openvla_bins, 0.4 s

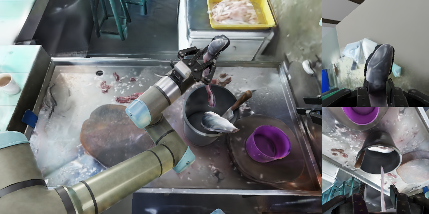R 406 -3 553, -45 -4 89, -70 63 -33, 43. L 160 -171 615, 74 -64 23, 67 72 -16, 32. Camera 1015, 0 -47 -88

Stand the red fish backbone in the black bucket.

128 128 128 128 128 128 127 126 135 145 128 138 146 91
